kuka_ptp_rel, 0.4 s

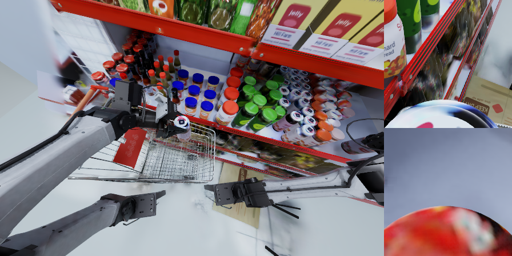R joints -85 133 107 -6 -23 -15, 120 -860 143, 46 -75 -48, -84 -54 2, 72. L joints -17 81 52 -24 64 49, 256 -7 199, 0 -94 -35, -100 0 0, 56. Camera 57 1 555, 44 -10 -89, -12 -99 6

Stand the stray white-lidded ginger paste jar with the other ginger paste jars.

R: PTP_REL {A1 0.03, A2 -0.02, A3 0.11, A4 -0.15, A5 0.16, A6 0.06}
R: GRIP(30.6)
L: GRIP(15.5)
